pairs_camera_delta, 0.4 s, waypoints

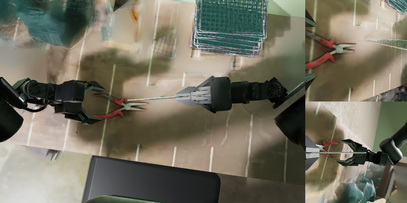R 74 -12 779, -94 6 34, -6 -100 0, 3. L -148 9 878, 71 16 69, -6 98 -16, 76. Camera 907, 0 -16 -99

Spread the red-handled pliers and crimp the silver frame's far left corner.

R: position x=-2 y=+4 z=-1 rotation rx=-8.6 ry=+0.4 rz=+2.8 grip=-3 | L: position x=+0 y=+0 z=+0 rotation rx=+0.0 ry=+0.0 rz=+0.0 grip=+12
